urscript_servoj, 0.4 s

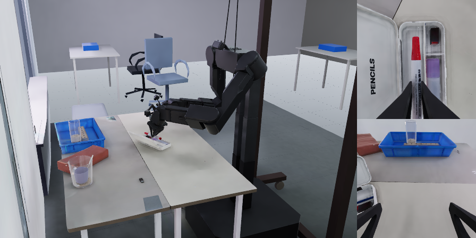R joints 4 5 -1 -106 -4 1 32, 444 -227 96, 93 1 -36, 2 -100 2, 99. L joints 49 -18 -67 77 51 -11 -63, 479 -4 63, 18 -38 -91, -89 -46 1, 12. Camera 936 1691 797, -32 -88 -34, -94 34 0
servoj([0.0782, 0.0956, -0.0199, -1.8451, -0.0769, 0.0104, 0.5626]) # right
rq_move(3) # right
servoj([0.8612, -0.3192, -1.1779, 1.3484, 0.8955, -0.1936, -1.1045]) # left
rq_move(223) # left

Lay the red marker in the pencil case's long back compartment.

servoj([0.8418, -0.3023, -1.1855, 1.2799, 0.8704, -0.2196, -1.0438]) # left
rq_move(255) # left
